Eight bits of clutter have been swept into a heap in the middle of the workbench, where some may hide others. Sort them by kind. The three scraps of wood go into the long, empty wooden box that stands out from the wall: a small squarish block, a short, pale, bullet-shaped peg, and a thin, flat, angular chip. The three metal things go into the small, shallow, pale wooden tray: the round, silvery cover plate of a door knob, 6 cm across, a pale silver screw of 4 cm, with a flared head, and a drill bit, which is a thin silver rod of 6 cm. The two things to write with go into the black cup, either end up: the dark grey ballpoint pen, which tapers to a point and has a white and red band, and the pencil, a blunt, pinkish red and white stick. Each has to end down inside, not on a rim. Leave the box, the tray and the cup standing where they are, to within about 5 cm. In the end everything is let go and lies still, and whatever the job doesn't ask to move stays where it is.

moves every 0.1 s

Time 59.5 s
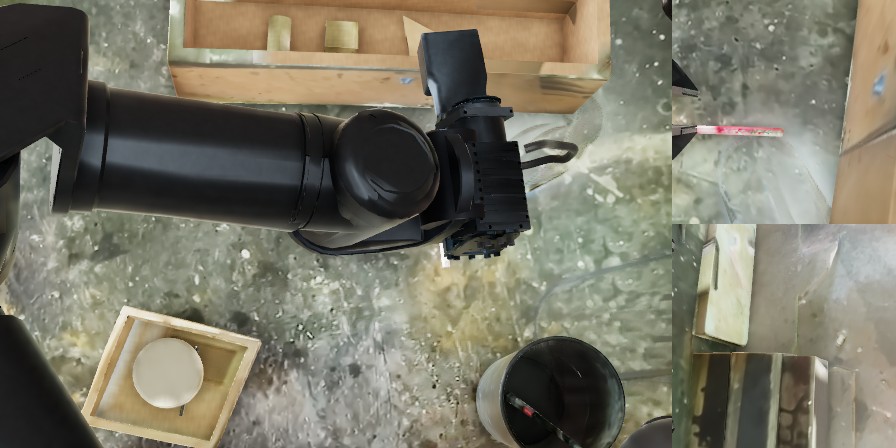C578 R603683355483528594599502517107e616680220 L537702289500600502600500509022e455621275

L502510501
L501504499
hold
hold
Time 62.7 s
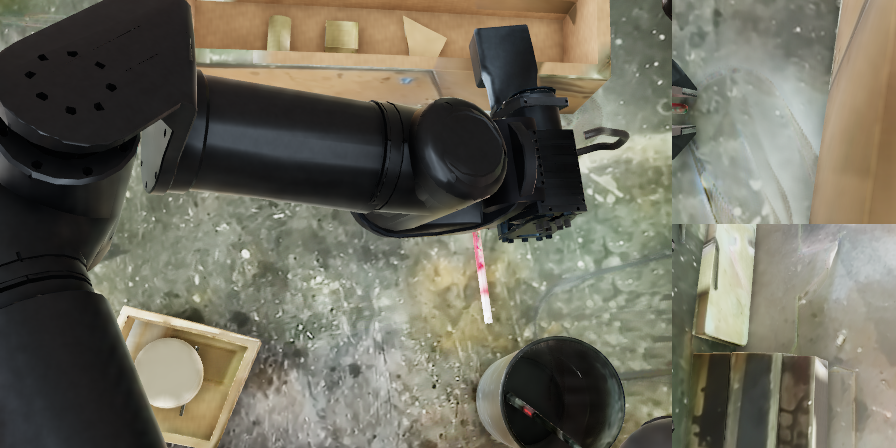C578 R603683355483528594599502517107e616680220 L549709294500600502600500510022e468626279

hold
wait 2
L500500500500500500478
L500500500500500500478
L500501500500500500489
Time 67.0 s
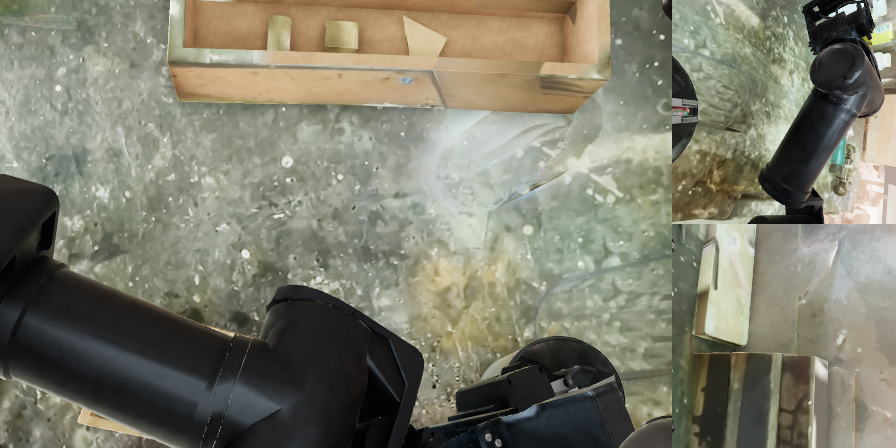C578 R603683355483528594599502517107e616680220 L565676252581552528532502405006e441635259

L498511498499500500515
L498504498499500500515
L499501499499500500512
L500500499
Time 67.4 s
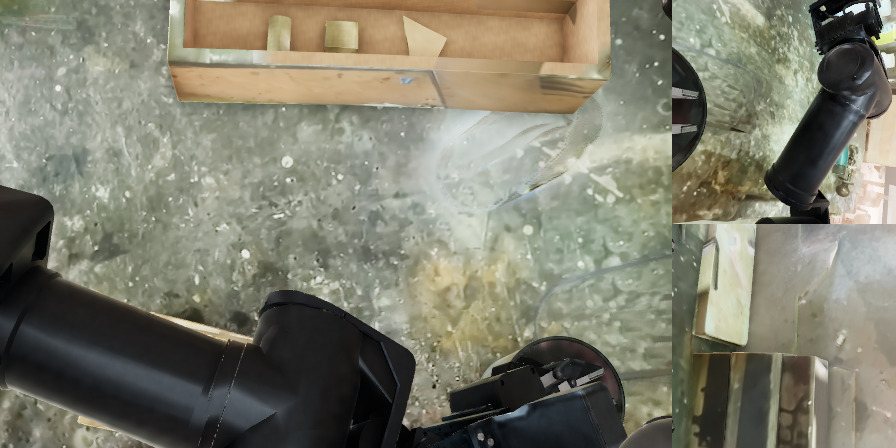C578 R603683355483528594599502517107e616680220 L565678252581552528532501405020e440635258

hold
hold
hold
L500489499
L499478499
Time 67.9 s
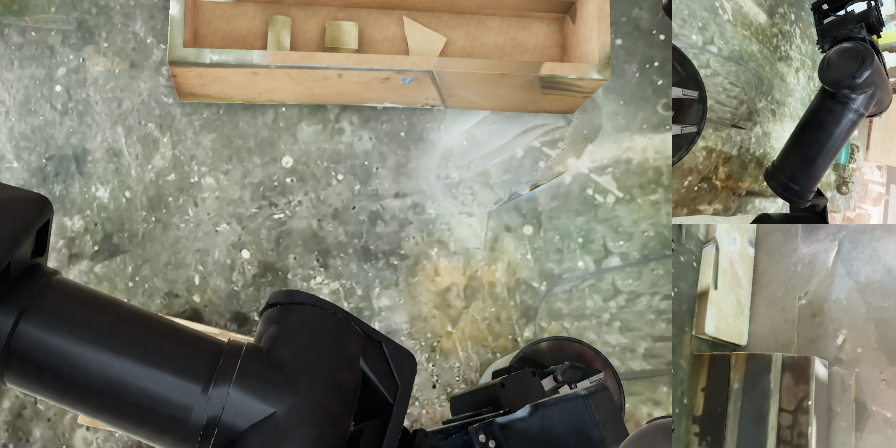C578 R603683355483528594599502517107e616680220 L565676251580553527532499405020e439634258

L492469499502500500505
L483467497
L475474495502500499513
L471483495501500499510
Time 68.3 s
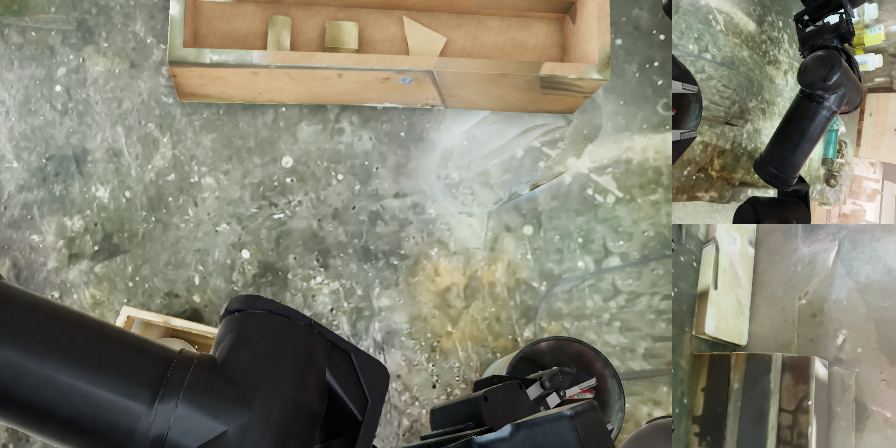C578 R603683355483528594599502517107e616680220 L557665248581552527531500405030e434624255

L476494497499500501511
L487497499501499501506
L487498499503499501500e543393549
L486502499503500503500e539414538
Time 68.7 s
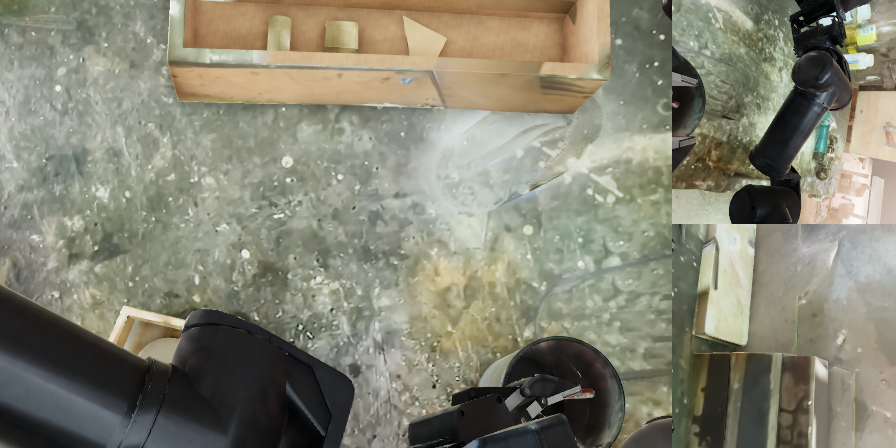C578 R603683355483528594599502517107e616680220 L555661246583549526531497405038e433605258

L483508504502499506500e525441518
L488508505502499505500
L497501502
hold
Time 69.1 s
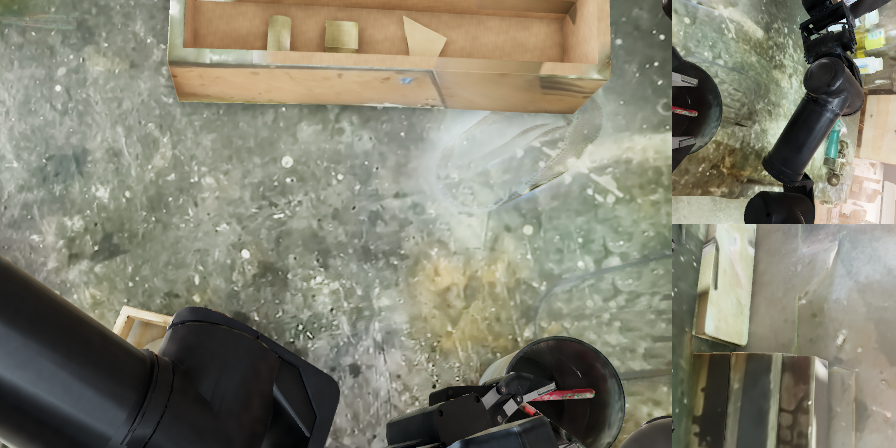C578 R603683355483528594599502517107e616680220 L551663246581552527532500405038e439592263

hold
hold
hold
hold
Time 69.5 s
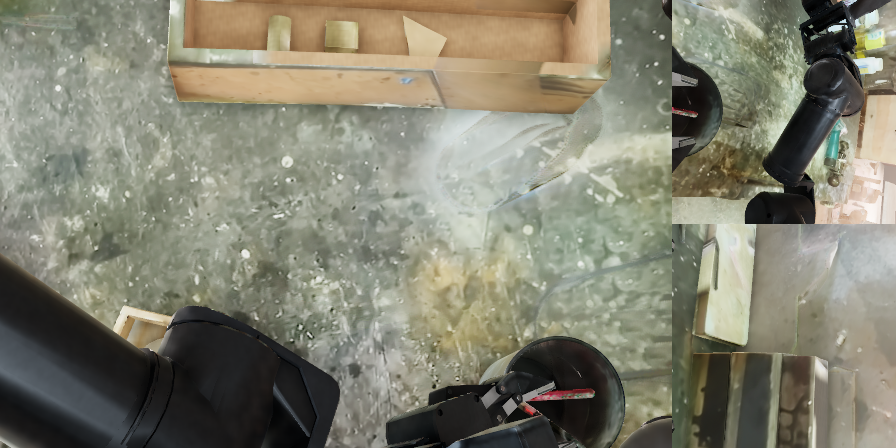C578 R603683355483528594599502517107e616680220 L551663247581552527532500405038e439592263

hold
hold
hold
hold
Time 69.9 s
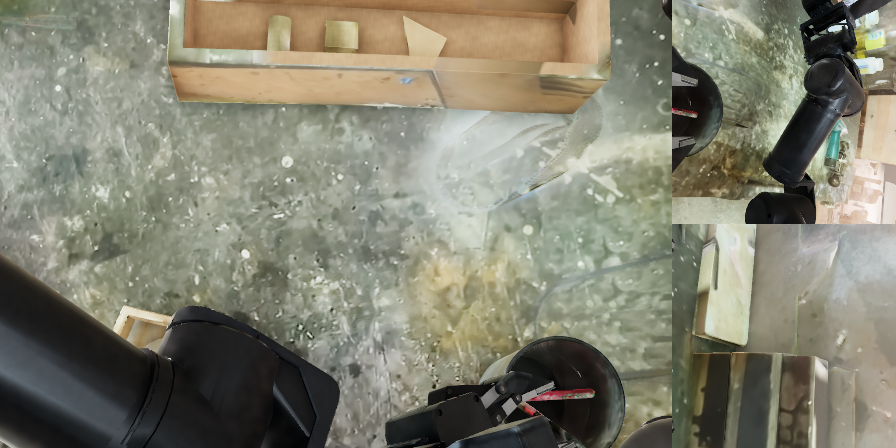C578 R603683355483528594599502517107e616680220 L551663247581552527532501405038e439592263

hold
hold
hold
hold
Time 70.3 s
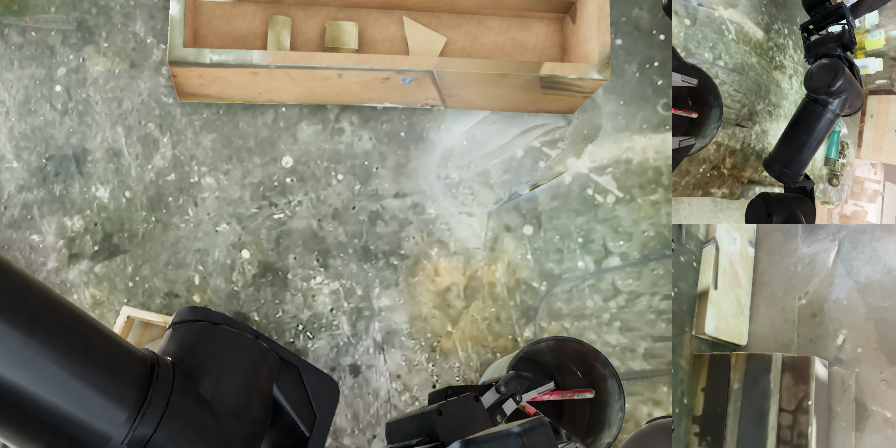C578 R603683355483528594599502517107e616680220 L551663247581552527532501405038e439592263

done
